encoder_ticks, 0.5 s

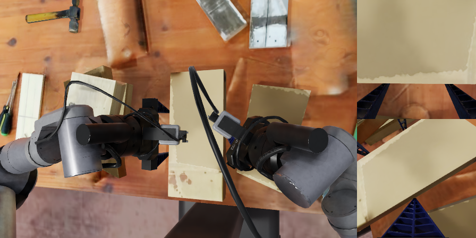R joints -12 -41 7 -126 -71 86 -109, 285 -116 94, 12 63 -77, 85 -47 -25, 0. L joints -52 43 -47 -121 65 89 104, 289 39 95, 1 -31 -95, -100 0 -1, 103. Camera 322 -210 804, 0 30 -95, 1 -95 -30
1913,1580,2131,615,1238,3031,812,0,1455,2541,1516,674,2793,3065,3227,103

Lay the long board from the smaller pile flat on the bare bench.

1899,1634,2179,640,1250,3002,801,0,1473,2573,1521,657,2798,3057,3264,103
